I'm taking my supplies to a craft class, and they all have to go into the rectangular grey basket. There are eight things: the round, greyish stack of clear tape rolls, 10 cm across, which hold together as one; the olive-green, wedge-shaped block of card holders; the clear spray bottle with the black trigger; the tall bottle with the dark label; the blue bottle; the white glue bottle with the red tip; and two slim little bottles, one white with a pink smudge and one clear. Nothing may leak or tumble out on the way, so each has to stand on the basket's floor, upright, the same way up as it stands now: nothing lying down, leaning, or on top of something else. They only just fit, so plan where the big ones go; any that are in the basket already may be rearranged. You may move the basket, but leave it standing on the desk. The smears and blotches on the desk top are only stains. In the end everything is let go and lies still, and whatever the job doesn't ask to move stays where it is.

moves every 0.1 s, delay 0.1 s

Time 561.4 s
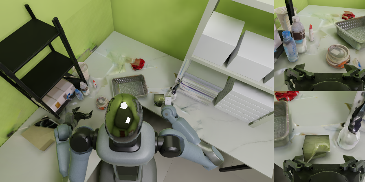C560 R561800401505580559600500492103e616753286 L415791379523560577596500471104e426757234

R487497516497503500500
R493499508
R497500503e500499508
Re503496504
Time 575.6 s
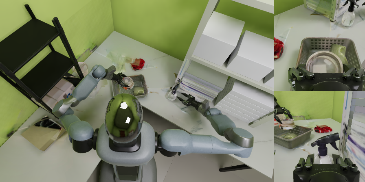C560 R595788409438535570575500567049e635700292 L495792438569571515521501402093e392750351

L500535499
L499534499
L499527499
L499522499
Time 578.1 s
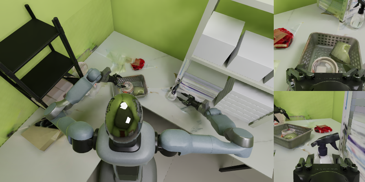C560 R595788409438535570575500567049e635700292 L482785437565570530544499410096e378738342

L468463489501481502490e463432478
L469466491501481501493
L470472492501480500490
L470476492501480501493
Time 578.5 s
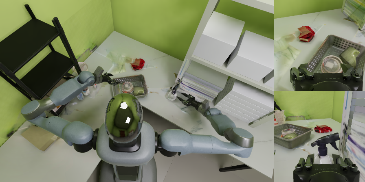C560 R595788409438535570575500567049e635700292 L467771435552570549569499428085e364716333

L471482493500480501491
L472485495500479500494
L472491496500479500491
L472495497500480501493
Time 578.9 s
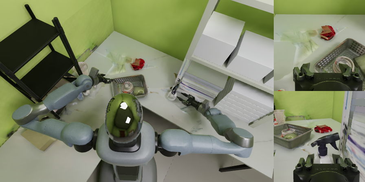C560 R595788409438535570575500567049e635700292 L454765434533571562589500454075e361711327

L473501498500480501490e499494498
L473505499500479500493e500496503
L473512499499479500491
L474515501498479500494
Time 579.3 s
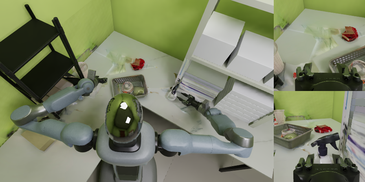C560 R595788409438535570575500567049e635700292 L441767435511571569599500484065e361711327

L475523501497479500491
L474527503498479500493
L474531503498479500491
L475532503498480499494
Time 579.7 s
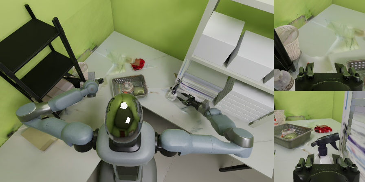C560 R595788409438535570575500567049e635700292 L430777436490573568599500514055e363714332

L480528503498483499493
L482524502498486500495
L488517502499490500495
L490513502499493500500
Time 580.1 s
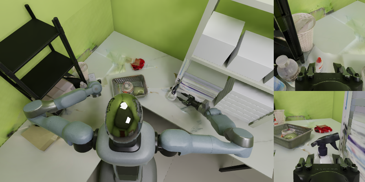C560 R595788409438535570575500567049e635700292 L423786437477575562594500534048e366719337

L495506502499496500500
L498502501
hold
hold
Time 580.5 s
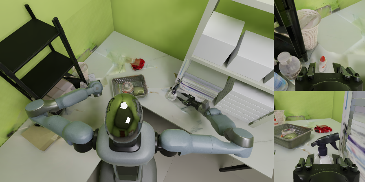C560 R595788409438535570575500567049e635700292 L421788437475575561593500537046e367720339

hold
L498505506
L495510510
L492515512
L492518512
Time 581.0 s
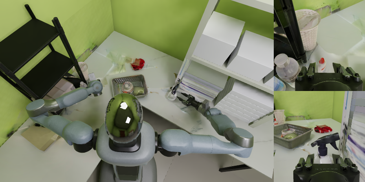C560 R595788409438535570575500567049e635700292 L420791440476575561593499538046e368721339

L492519513
L491519513
L492516510
L494513507
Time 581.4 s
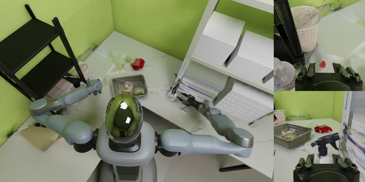C560 R595788409438535570575500567049e635700292 L417797445475575561593500538046e369723341

L497507504500501500460
L499503501500501500460
L499501499500500501465
L499501499500500501482
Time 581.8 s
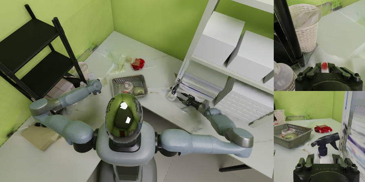C560 R595788409438535570575500567049e635700292 L417799447475575561593500538019e370723341

L500501500500500500482
L500501500500500500482
L502493499
L503484499
L513471500501502500490
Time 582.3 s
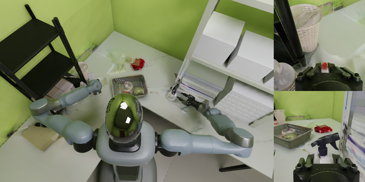C560 R595788409438535570575500567049e635700292 L417796446475575561593500538019e370723342

L520464499501503500490
L536466496500504500490
L547470496500505500490
L555476494501506499490
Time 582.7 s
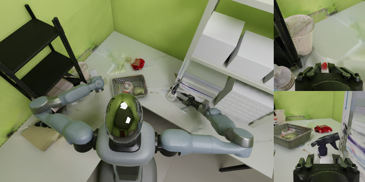C560 R595788409438535570575500567049e635700292 L429784444477575562594501534019e373721346

L554478493501506499490
L557482491500506499490
L557482491501505500490
L553486489501505500490
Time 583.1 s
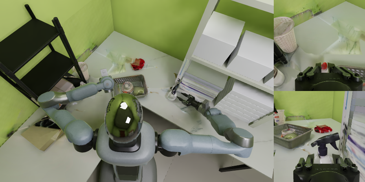C560 R595788409438535570575500567049e635700292 L451777440482575563596499528019e381719358

L548487489501505501490
L538493489500503501490e525457530
L531497490e524467523
L518504494501502501490
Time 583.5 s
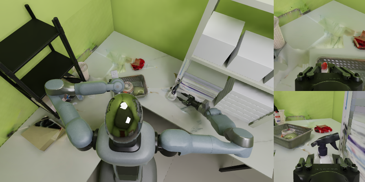C560 R595788409438535570575500567049e635700292 L468774435484575564597500524019e391707369

L511509496
L504507498e504491503
L502504499e503490502
L499498502
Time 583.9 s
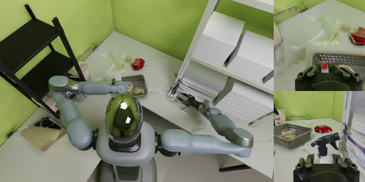C560 R595788409438535570575500567049e635700292 L470776433485575565597500523019e395704372

hold
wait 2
L500508501
L500515501
L500526500e506498504
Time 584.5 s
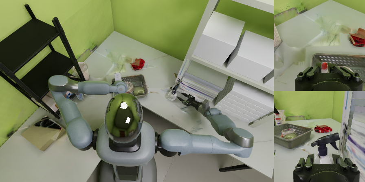C560 R595788409438535570575500567049e635700292 L470779434485575565597500523019e396703373

L501531500e508497506
L499531501
L499531502
L499527500
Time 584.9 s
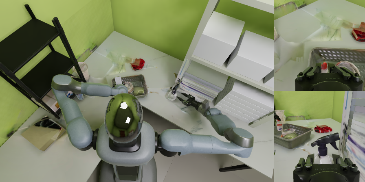C560 R595788409438535570575500567049e635700292 L471791434485575565597500523019e398704374

L499521500e507499505
L500514500e508492505
L500510501
L500505501
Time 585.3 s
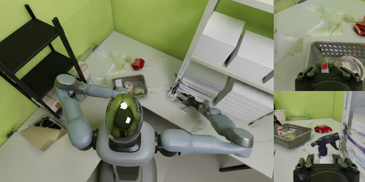C560 R595788409438535570575500567049e635700292 L471798434485575565597500523019e401705376

L500502500
hold
hold
L500501500500500500518
L500502500499500500518
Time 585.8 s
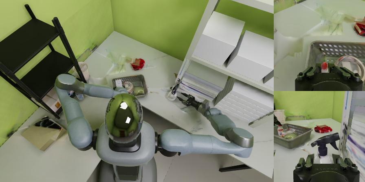C560 R595788409438535570575500567049e635700292 L471798434485575565597500523020e401704376

L502495493499500500516
L503487487500500500506e503481502
L506479481500501499500e502474501
L505476478500503500500
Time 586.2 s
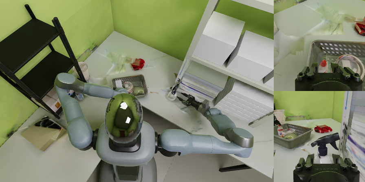C560 R595788409438535570575500567049e635700292 L471794430485575564597500523036e400701375

L498485477500507500500
L490495478499510500500
L481503475498515500500e463484472
L478505473499519500500e453484460
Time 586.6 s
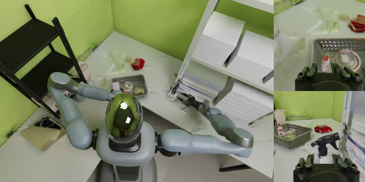C560 R595788409438535570575500567049e635700292 L468790422495575566600499509036e391695368

L472507469499520501500
L474508466498521500500
L475506465498521500500
L475506465498520500500
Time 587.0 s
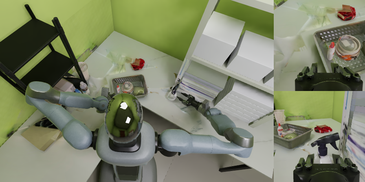C560 R595788409438535570575500567049e635700292 L457793410515576564597500478036e371693344

L478505463499520500500e460519405
L479504462500519500500e469531391
L481504458501519499505
L483502458501520498505
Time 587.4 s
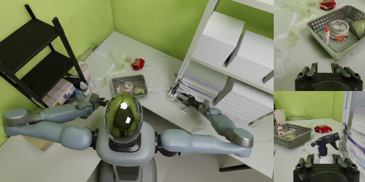C560 R595788409438535570575500567049e635700292 L450794395534575557586501448037e358700305

L485502455501519498505
L484499457503518498500
L487500451503518497500
L489499450503519496500e519476453
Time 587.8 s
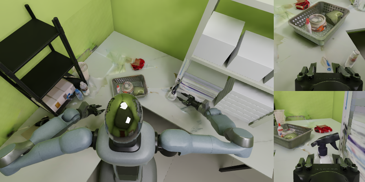C560 R595788409438535570575500567049e635700292 L445793376553571547566500425042e362706269

L493499448502518496500e516470467
L494500448502517497500
L497499455502514496500
L498498463502511496500
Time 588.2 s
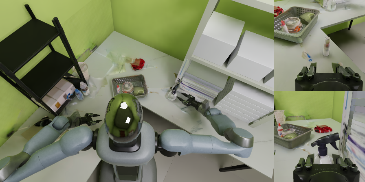C560 R595788409438535570575500567049e635700292 L444792355568565534545500411042e368699255

L499498474502507497500
L499499482501505498500e503487497
L499500491e499490503
L499501497
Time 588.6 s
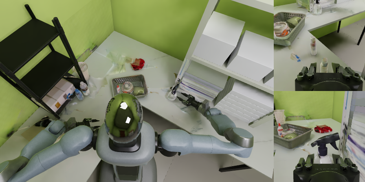C560 R595788409438535570575500567049e635700292 L444791347573562529537500407042e370695252

L500500500
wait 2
L504504502
L509509504
L514513504
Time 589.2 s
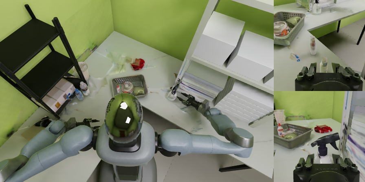C560 R595788409438535570575500567049e635700292 L446792348573562529537500407042e368695255

L516514506
L517514506
L517514505
L513511503
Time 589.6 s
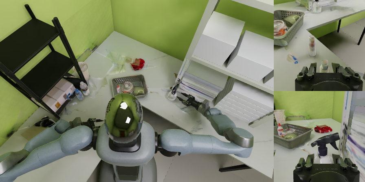C560 R595788409438535570575500567049e635700292 L452798350573562529537500407042e364698262

L510509503
L504505502500500501460e495499512
L500503500500500501460e498497506
L500501499499500500469
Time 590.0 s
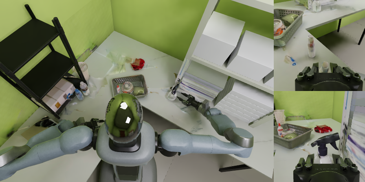C560 R595788409438535570575500567049e635700292 L454800351572562529537500407012e362699268

L501500500500500500489
L500500500500500500488
L499500499500500500488
L500490502
L501481507
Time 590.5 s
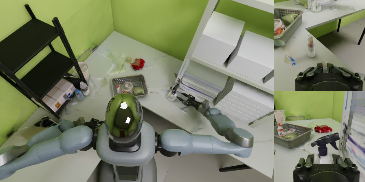C560 R595788409438535570575500567049e635700292 L455799351573562529537499407013e361699269

L506472524500502500490
L510469538500504500490
L514469551502505501490
L515474555502505501490e483503562
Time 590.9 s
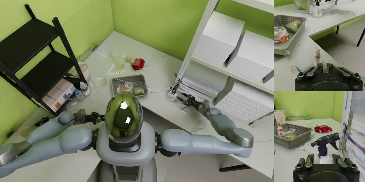C560 R595788409438535570575500567049e635700292 L459788364574562525534499406013e359700278

L518478558501505501490e486500571
L520482557500504501490
L524484557501503500490
L527486556501503501490
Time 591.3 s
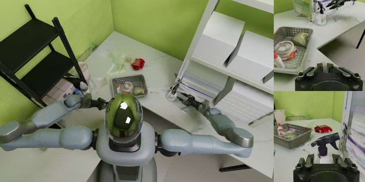C560 R595788409438535570575500567049e635700292 L470779386576562521527499404012e357701306

L531491554501503501490
L535492554501503501490
L537498549500502501490e520512562
L539499546501502500490e523517555
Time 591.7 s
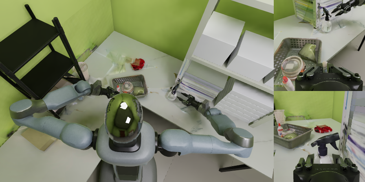C560 R595788409438535570575500567049e635700292 L485776406576563517522500403012e363701333

L535504536
L529505530
L520504521500500501490
L515503514
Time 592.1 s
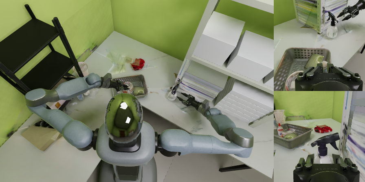C560 R595788409438535570575500567049e635700292 L499777417577562516521500402012e371705349

L506502508
L501501504
L498501502
hold
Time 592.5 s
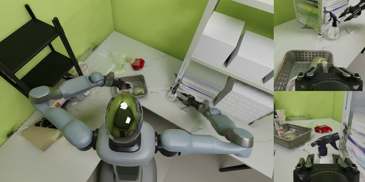C560 R595788409438535570575500567049e635700292 L501777419576562516521500402012e374705352

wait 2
L499508501
L499515501
L499526501
L499532501
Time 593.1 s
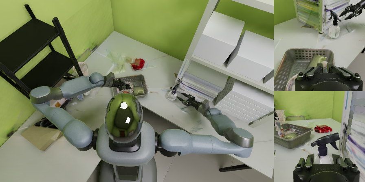C560 R595788409438535570575500567049e635700292 L501782419577562517521500402012e375707353

L499535500
L499533501
L499527501e504518502
L498521501e503516500
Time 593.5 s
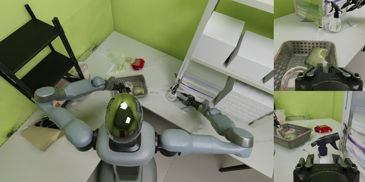C560 R595788409438535570575500567049e635700292 L500795419576563516521500402012e377712355

L500514500
L501510500
L500505501
L499503501
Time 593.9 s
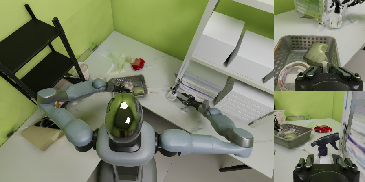C560 R595788409438535570575500567049e635700292 L500799419576562516521500402012e377715355

hold
hold
hold
L500501499500501500522
L500501499500501500522
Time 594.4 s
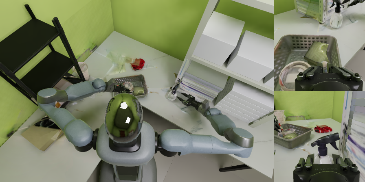C560 R595788409438535570575500567049e635700292 L500799419577562516521500402015e377715355

L500492499500500500518
L500482500500500500506
L499471500
L499465499500499499500
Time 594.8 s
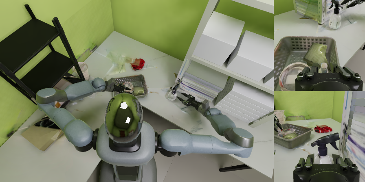C560 R595788409438535570575500567049e635700292 L500794419576563516520500402033e376714353

L494472492501497497500
L489481485502496495500e481501472
L480488473502494493500e474504456
L475489465503493491500
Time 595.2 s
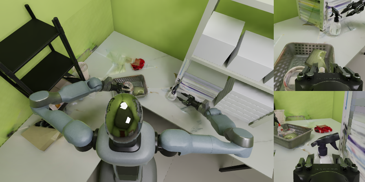C560 R595788409438535570575500567049e635700292 L495785415579557522527501404033e368711342

L470491457503491490507
L469492452503491491507
L469496448502491492507
L471497449502492493500
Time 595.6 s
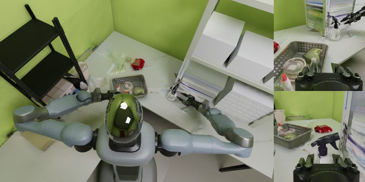C560 R595788409438535570575500567049e635700292 L480782399582545536540502408040e359707318

L472502447500493496500
L472505448500493498500
L477509451499494500500
L480513453497495502500
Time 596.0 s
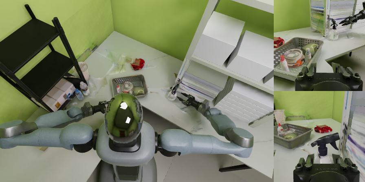C560 R595788409438535570575500567049e635700292 L468785379579542544549501413041e356698298

L485512462497496503500
L488512468497497503500e503478491
L495510479498498502505e501486502
L499510486498499502505
